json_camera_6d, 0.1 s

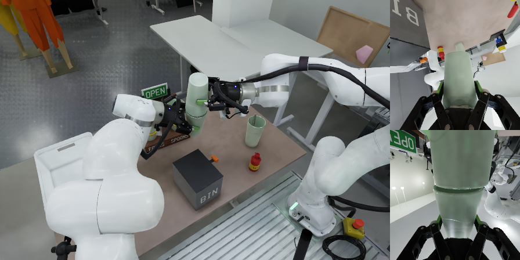R 1 -136 880, -98 2 -21, 13 84 -53, 77. L 8 -40 1026, 85 16 49, -15 -83 53, 79. Camera 982, 1 -70 -72
{"right": {"position": [0.001, -0.136, 0.880], "rotation": [-0.161, 0.544, 0.823, 0.133, 0.839, -0.528], "gripper": 0.077}, "left": {"position": [0.008, -0.040, 1.026], "rotation": [-0.498, 0.527, 0.689, -0.150, -0.835, 0.530], "gripper": 0.079}}

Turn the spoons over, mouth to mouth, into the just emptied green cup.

{"right": {"position": [0.000, -0.141, 0.884], "rotation": [-0.147, 0.610, 0.778, 0.141, 0.792, -0.594], "gripper": 0.037}, "left": {"position": [0.009, -0.036, 1.022], "rotation": [-0.489, 0.582, 0.650, -0.151, -0.790, 0.594], "gripper": 0.039}}
